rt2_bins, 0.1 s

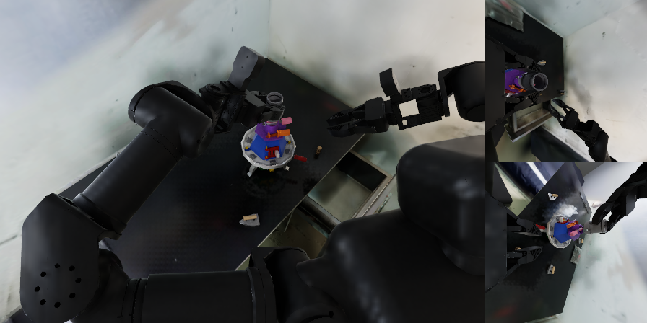R 419 -44 181, 35 74 -58, 91 -42 1, 26. L 448 136 275, 43 -75 -51, -87 -49 -1, 41. Camera -29 326 767, 54 -12 -83, -21 -98 1

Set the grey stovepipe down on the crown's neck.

0 128 128 128 128 128 128 184 128 128 126 128 128 128 255
